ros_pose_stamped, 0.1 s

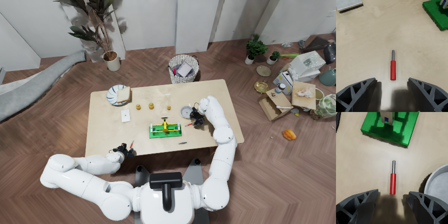R 518 -225 48, -11 33 -94, 95 32 0, 44. L 334 262 44, 55 -19 -81, -33 -94 0, 45. Camera 1 -6 1289, 44 -2 -90, -5 -100 0
right_pose: {position: {x: 0.5181, y: -0.2248, z: 0.0480}, orientation: {x: -0.575, y: -0.798, z: -0.106, w: 0.144}}
right_gripper: {position: 0.0442}
left_pose: {position: {x: 0.3339, y: 0.2625, z: 0.0439}, orientation: {x: 0.937, y: -0.161, z: 0.304, w: 0.051}}
left_gripper: {position: 0.0446}

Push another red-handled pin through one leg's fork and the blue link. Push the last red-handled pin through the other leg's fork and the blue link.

right_pose: {position: {x: 0.5170, y: -0.2194, z: 0.0347}, orientation: {x: -0.578, y: -0.796, z: -0.106, w: 0.143}}
right_gripper: {position: 0.0305}
left_pose: {position: {x: 0.3408, y: 0.2595, z: 0.0322}, orientation: {x: 0.939, y: -0.160, z: 0.301, w: 0.052}}
left_gripper: {position: 0.0296}
